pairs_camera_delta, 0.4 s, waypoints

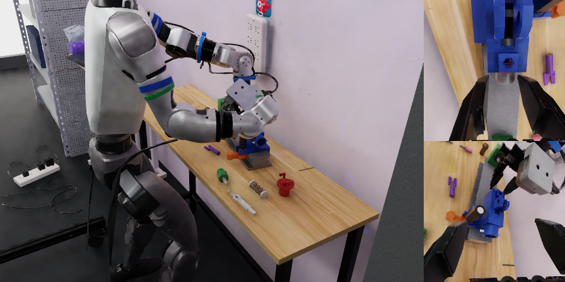R 104 -61 975, -6 2 100, 74 -67 6, 78. L 98 -61 1124, 9 95 29, -95 18 -27, 32. Camera 585, 0 -88 -48

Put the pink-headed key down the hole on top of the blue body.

R: rotation rx=+0.0 ry=-0.1 rz=+0.0 grip=+1 | L: position x=-14 y=-43 z=-3 rotation rx=+1.6 ry=+7.3 rz=+4.0 grip=-1
